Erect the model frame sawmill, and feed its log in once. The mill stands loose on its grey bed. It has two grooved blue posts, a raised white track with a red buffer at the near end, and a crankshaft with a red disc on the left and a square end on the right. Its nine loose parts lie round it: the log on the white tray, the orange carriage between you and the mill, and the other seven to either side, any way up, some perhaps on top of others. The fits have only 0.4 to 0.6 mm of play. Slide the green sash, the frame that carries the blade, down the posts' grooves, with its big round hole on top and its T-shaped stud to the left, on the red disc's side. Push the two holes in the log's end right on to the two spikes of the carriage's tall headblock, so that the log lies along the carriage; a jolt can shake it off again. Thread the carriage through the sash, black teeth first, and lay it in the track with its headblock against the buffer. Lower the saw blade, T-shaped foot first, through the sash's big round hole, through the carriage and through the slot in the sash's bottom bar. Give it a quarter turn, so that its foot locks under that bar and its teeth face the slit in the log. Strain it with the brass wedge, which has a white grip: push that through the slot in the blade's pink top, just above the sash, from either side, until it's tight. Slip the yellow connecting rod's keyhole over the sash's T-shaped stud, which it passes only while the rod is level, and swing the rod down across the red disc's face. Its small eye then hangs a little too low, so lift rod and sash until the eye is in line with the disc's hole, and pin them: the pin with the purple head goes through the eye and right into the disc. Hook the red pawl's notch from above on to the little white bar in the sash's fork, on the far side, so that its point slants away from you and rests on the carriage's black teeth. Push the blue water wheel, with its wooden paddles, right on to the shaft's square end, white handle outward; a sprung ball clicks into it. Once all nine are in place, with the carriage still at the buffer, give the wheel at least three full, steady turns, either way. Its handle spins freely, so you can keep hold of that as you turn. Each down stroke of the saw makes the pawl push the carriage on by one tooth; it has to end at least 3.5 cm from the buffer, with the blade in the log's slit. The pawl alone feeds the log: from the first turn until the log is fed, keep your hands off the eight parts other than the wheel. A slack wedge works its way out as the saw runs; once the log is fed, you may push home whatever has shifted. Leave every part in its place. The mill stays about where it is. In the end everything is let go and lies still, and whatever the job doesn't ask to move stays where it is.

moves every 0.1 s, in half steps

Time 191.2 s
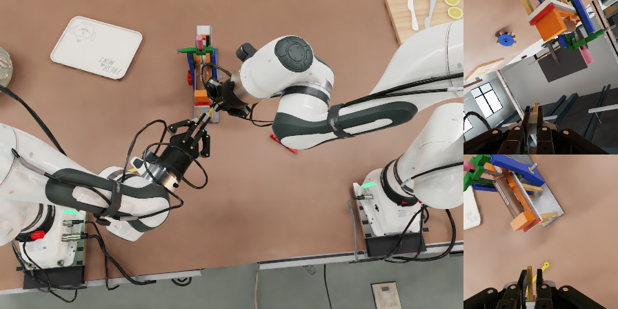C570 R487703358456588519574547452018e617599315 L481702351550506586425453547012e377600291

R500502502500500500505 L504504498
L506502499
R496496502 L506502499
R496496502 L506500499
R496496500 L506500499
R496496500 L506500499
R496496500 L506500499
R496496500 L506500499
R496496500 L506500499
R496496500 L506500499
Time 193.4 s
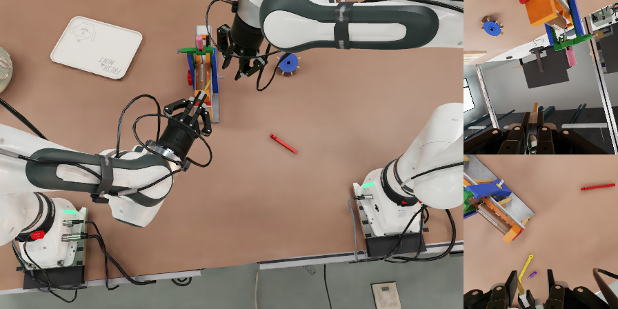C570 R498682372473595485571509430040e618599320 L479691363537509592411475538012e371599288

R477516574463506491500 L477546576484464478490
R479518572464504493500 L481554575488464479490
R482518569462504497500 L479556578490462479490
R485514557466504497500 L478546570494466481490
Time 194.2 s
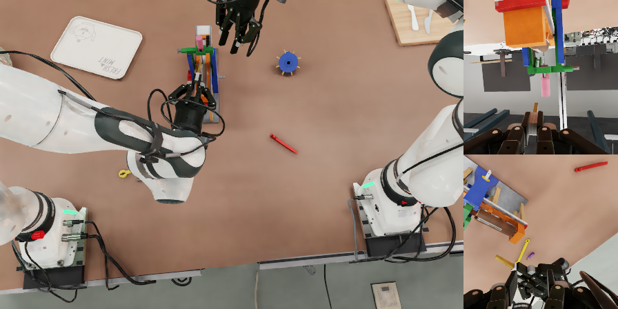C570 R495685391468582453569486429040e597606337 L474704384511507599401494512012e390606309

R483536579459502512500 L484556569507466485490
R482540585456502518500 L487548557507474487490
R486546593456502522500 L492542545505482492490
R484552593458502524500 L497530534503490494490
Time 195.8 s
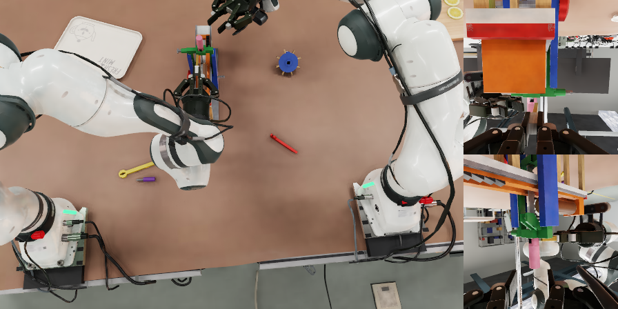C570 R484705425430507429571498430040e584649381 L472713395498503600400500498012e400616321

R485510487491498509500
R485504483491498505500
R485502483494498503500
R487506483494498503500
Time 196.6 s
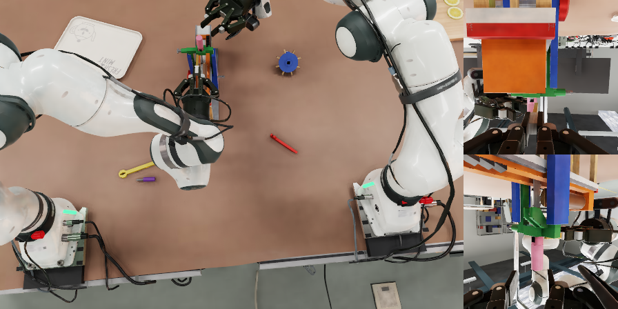C570 R479704421430501428572503430040e583651381 L472713395498503600400500498012e400616321

R503520492494500495500
R505518492494500495500
R505518492494500495500
R505518492494500495500
R505516492494500495500
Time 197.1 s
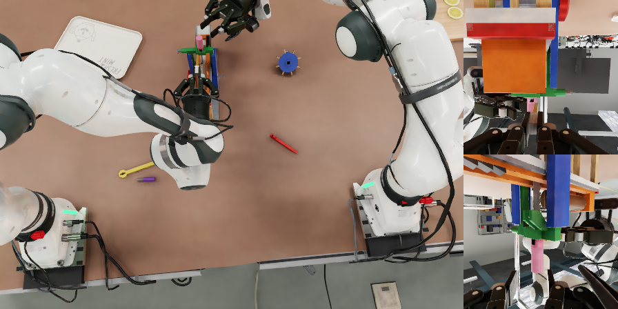C570 R479705421430500429571502430040e583651382 L472713395498503600400500498012e400616321

R505512494496498496500
R504508496
hold
hold
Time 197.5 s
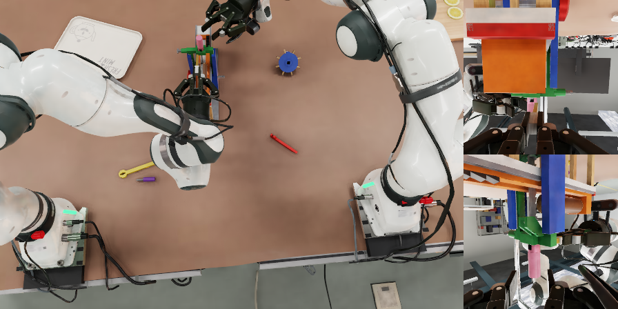C570 R480707420430500428572501430040e584651382 L472713395498503600400500498012e400616321

hold
hold
hold
R498496502
R498496502
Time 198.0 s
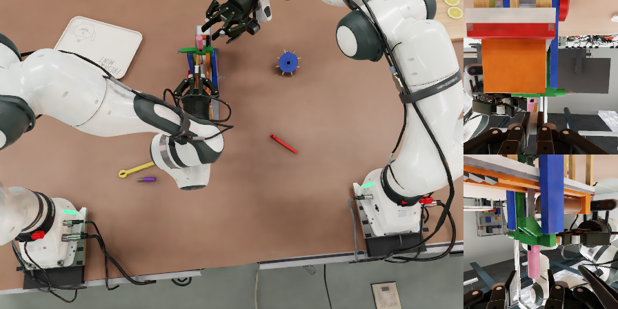C570 R480707420430500428572500430040e584651382 L472713395498503600400500498012e400616321

hold
hold
hold
hold
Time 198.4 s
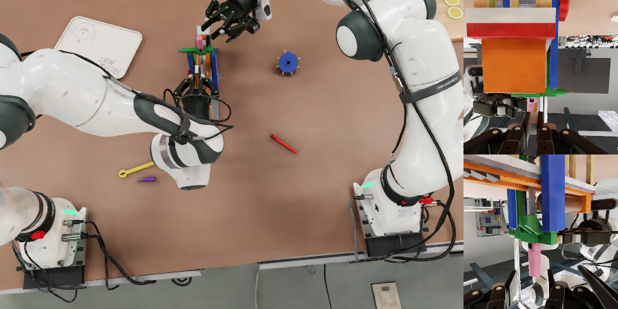C570 R480706420431500428572500431040e584651382 L472713395498503600400500498012e400616321

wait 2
R495502491
R487500485
R482500476
R476500472
R477502470
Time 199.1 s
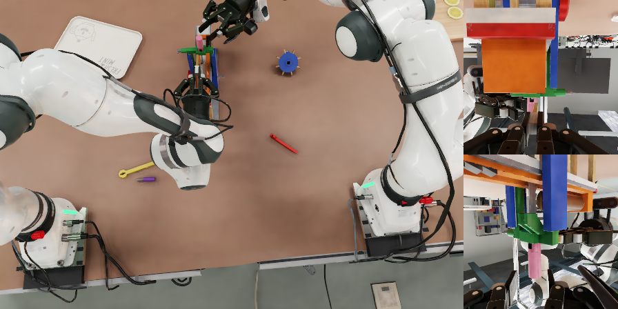C570 R478706419431500427573500431040e583651382 L472713395498503600400500498012e400616321

R479502470
R486502477
R490500479
R492498481
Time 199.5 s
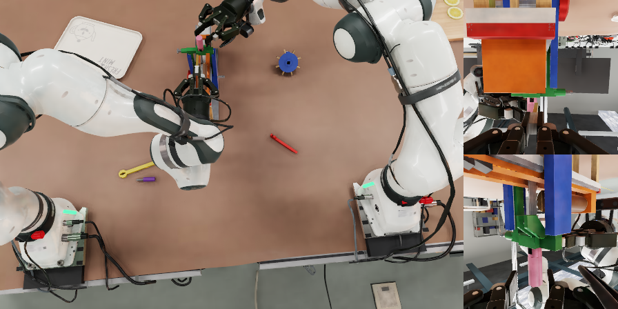C570 R475706416432500427573500432040e582651381 L472713395498503600400500498012e400616321

R493498483
R492498479
R490498477
R490498479
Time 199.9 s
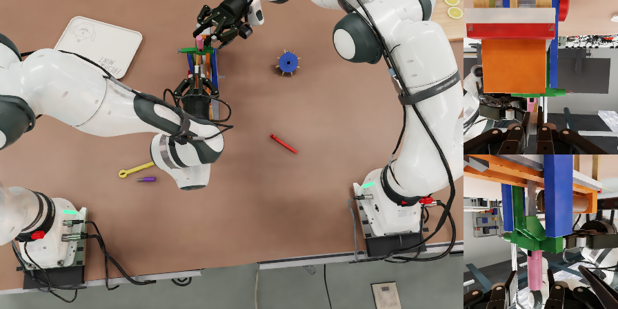C570 R474706415432500427573500432040e581651380 L472713395498504600400500498012e400616321

R494496481
R497496486
R499496490
R501496490
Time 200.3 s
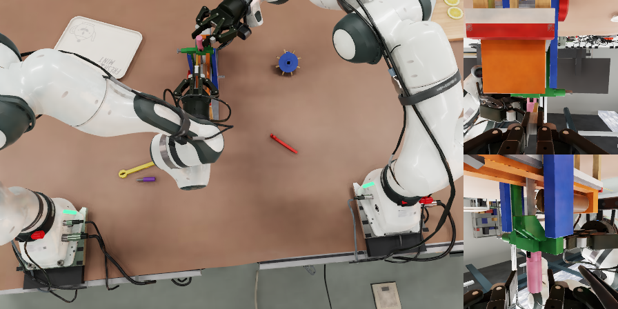C570 R473706414432500427573499432040e581650380 L472713395498504600400500498012e400616321

R501496490
R499496490
R499498492
R498502496
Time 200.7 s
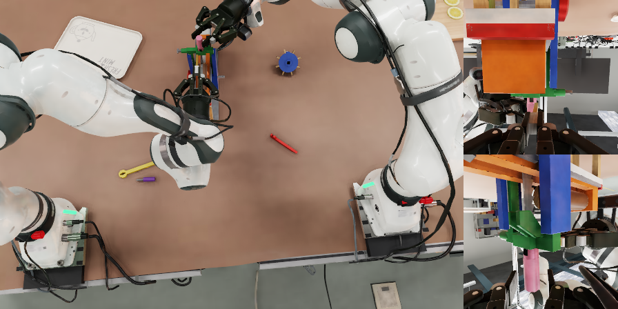C570 R473705413431501427573499431040e581648379 L472713395498504600400500498012e400616321

R500504500
R502506502
R502504504
hold
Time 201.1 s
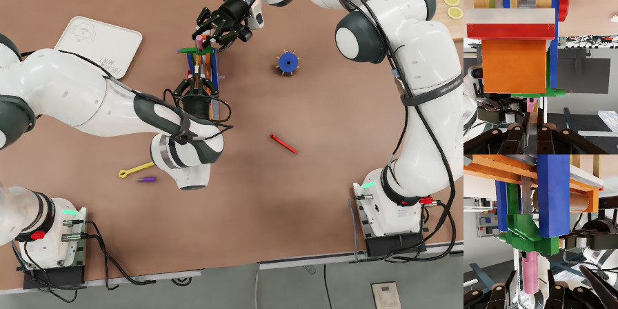C570 R473706413430500428572500430040e581647378 L472713395498504600400500498012e400616321

hold
hold
hold
R498498500500498500460
R500498502500498500460
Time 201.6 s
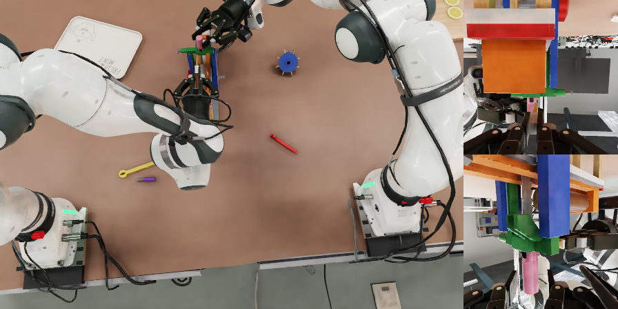C570 R473706412430500428572500430032e581647378 L472713395498504600400500498012e400616321

R500498502500498500460
R500498502500498500477
R500500502500498500482
R500500502500498500482
R500500502500498500482
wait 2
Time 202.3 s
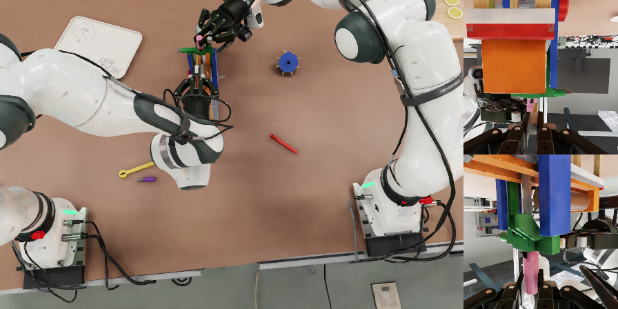C570 R473706412431500428572500431018e581647378 L472713395498504600400500498012e400616321

hold
hold
hold
hold
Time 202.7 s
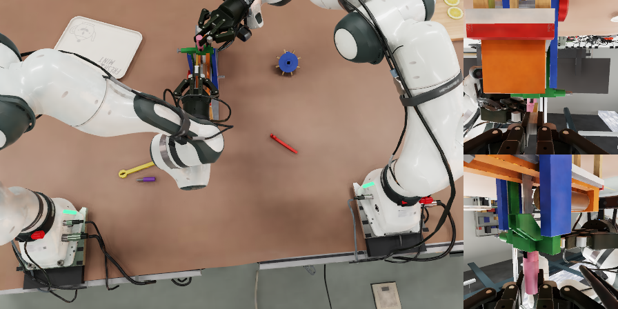C570 R473706413431500428572500431018e581648378 L472713395498504600400500498012e400616321

hold
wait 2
R500502502500514500490
R500502502500528500490
R500502502500542500490
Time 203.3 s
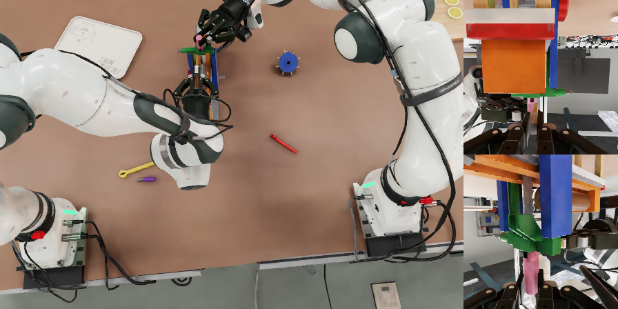C570 R473706413429499429571499429018e581646378 L472713395498504600400500498012e400616321

R500500502500554500490
R500500502502560498490
R502500502502564498490
R504500502504564498490
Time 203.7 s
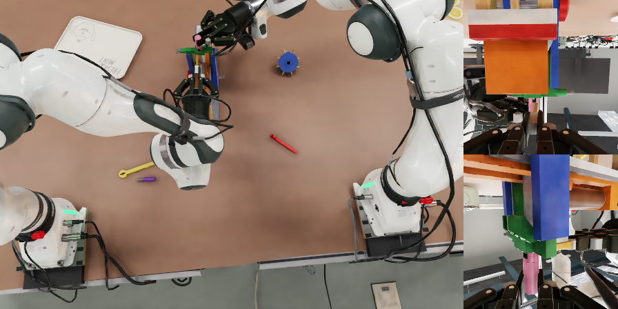C570 R472706413417498444556499417018e583636373 L472713395498504600400500498012e400616321

R508500503504564496490
R510500501504548496490
R512500499504534496490
R514500499502520496490
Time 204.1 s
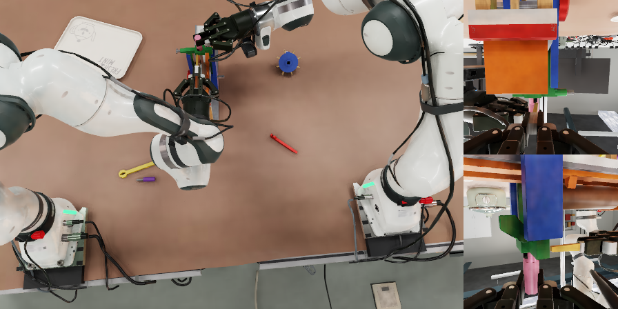C570 R471706414407499463537499407018e586627366 L472713395498504600400500498012e400616321

R510500499502514498490
R508500499502512500490
R508500499502512500490
R506500499502510498490
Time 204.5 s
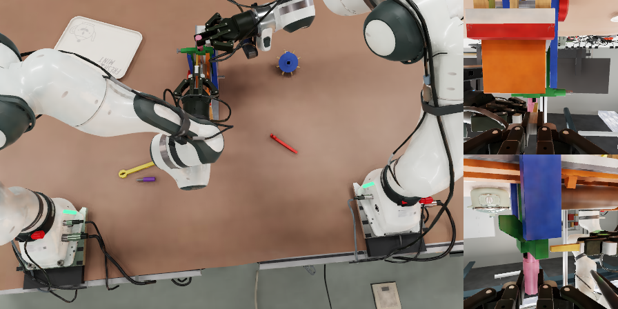C570 R472706414406499465535499406018e587626365 L472713395498504600400500498012e400616321

R506500499502508498490
R504500498502508498490
R504500498502506498490
R504500496
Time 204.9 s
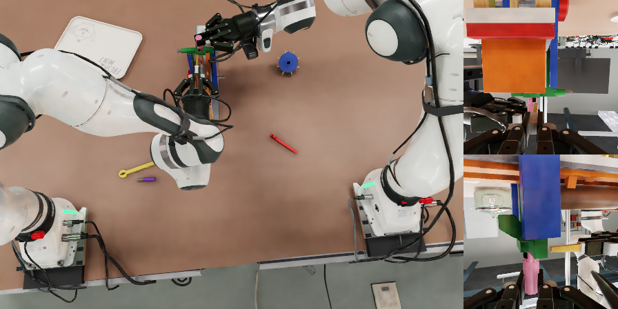C570 R472706414406500467533499406018e587625364 L472713395498504600400500498012e400616321

R504498496
R504498496
R504498496
R504500496
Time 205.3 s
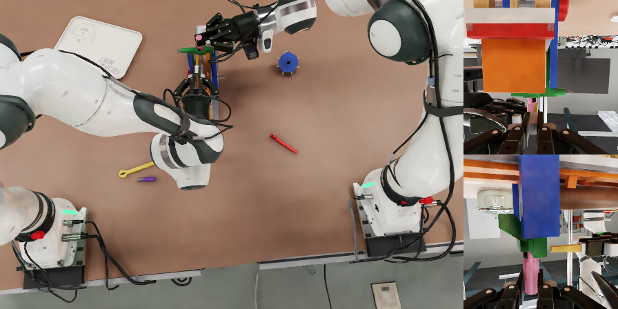C570 R472706414405501469531500405018e587624364 L472713395498504600400500498012e400616321

R504500496
R504500496
R502500496 L501500506
R502500496 L501500510
R502500498 L503500516
R502500498 L504500520498500500490
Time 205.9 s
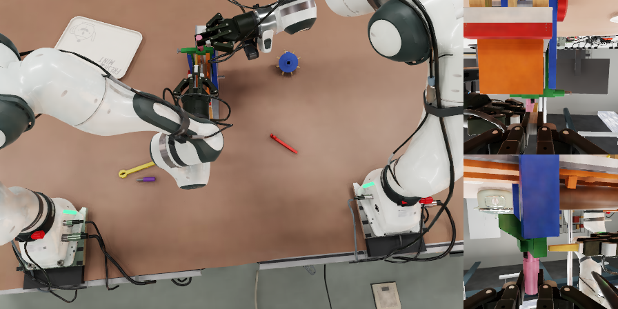C570 R472706414405501469531500405018e587624364 L472713396497504600400500497012e400616321

R502500496 L506502521
R502500496 L508500519
R502500496 L511500517
R502500496 L513500515
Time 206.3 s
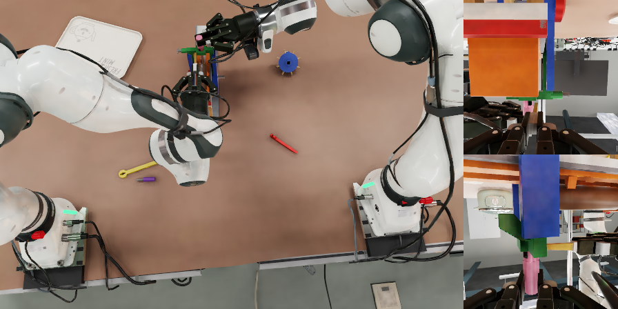C570 R472706414405501469531500405018e587624364 L471714398497505600400500497012e399615322

L515502515
L517502518
L517502518
L516502520
L518502520
L518502520
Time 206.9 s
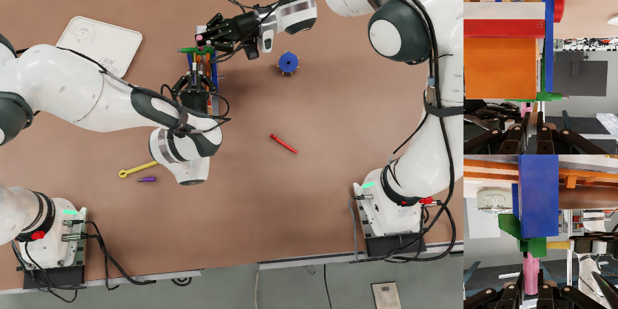C570 R473706414405500469531500405018e588624364 L470714398496506600400500496012e399615322

L520504518
L520504518
L520504518
L520506518
L520506518
L522506518
L523504516
L523504516
L523504516
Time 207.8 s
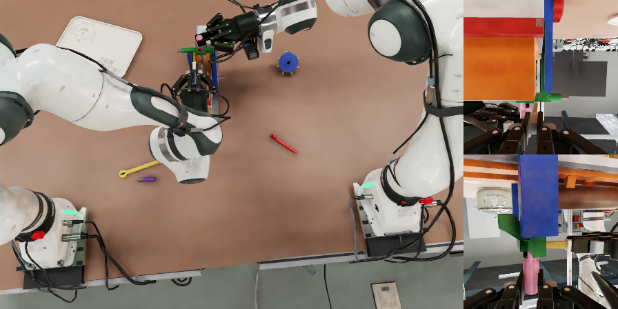C570 R473706414405500469531500405018e588624364 L470714399496506600400500496012e399615322

L523504516
L519508514
L513510509
L510512503
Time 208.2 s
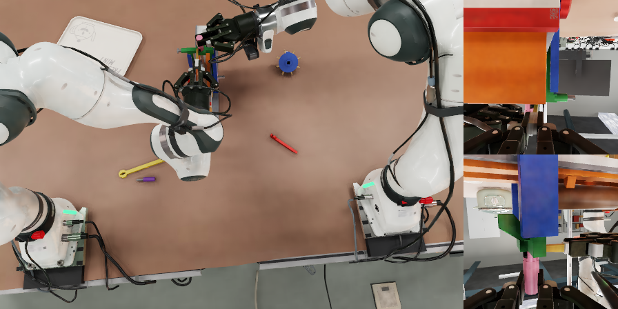C570 R473706414405501469531500405018e588624364 L472714401497505600400500497012e399616323

L506508499
L506504497
L504504496
L504504498
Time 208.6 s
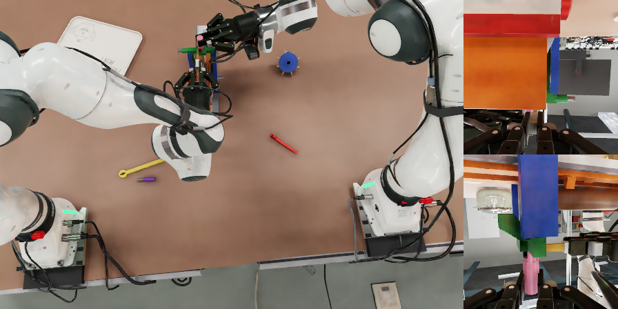C570 R473706414405501468532500405018e588624364 L472714401497505600400500497012e400617323

L506504499
L506504501
L506502501
L506502501
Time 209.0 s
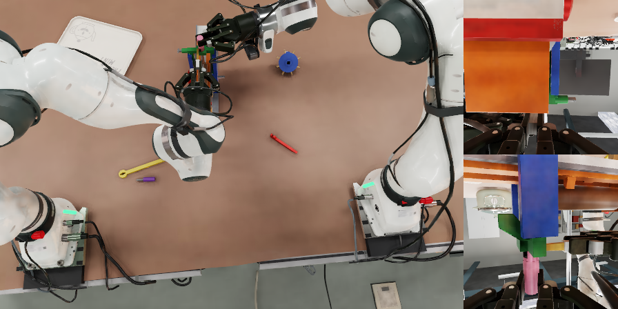C570 R473706414405501468532500405018e588624364 L473714401497504600400500497012e401617323

L506500503
L508500503
L508500503
L510500503
L510500503
L512498503
L514498503
L514498503
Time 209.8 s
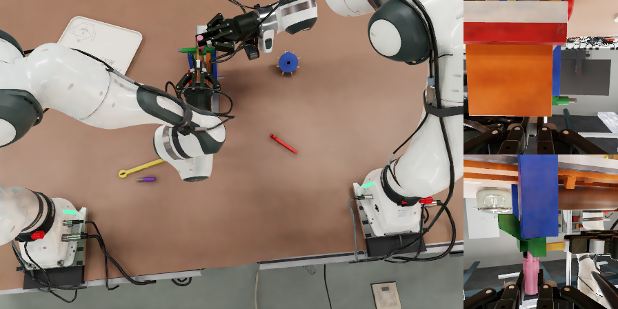C570 R473706414405501468532500405018e588624364 L473715401497504600400500497012e401618324

L514498503
L514498503
L514498503
L514498503
L514498503
L514498503
L514498503
L512498503
L510498503
L510498503
L508498503
L508498503
L506498503
L506498503
L504498502
L506498503
L506498503
L508498503
L510498503
L512498503
L512498503
L512498503
L512498503
L512498503
L512498503
L512498503
L512498503
L512498503
L512498503
R498500500498486500490 L514498505
R498500498498472500490 L514498505
R498500498498460500490 L513498507
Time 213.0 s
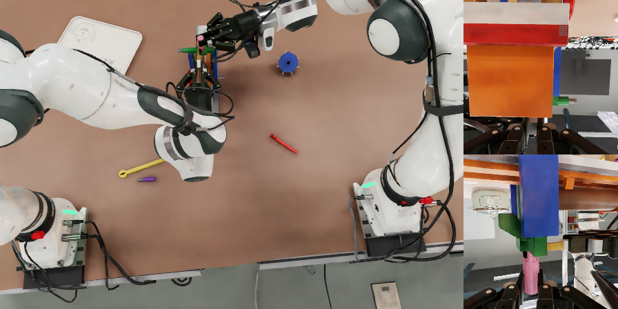C570 R474706413407501463537500407018e587625365 L474715401497504600400500497013e401618324

R496500498498452502490 L511498509
R494500497498450502490 L507498513
R492500499498448502490 L505500514
R490500499498448502490 L505500516
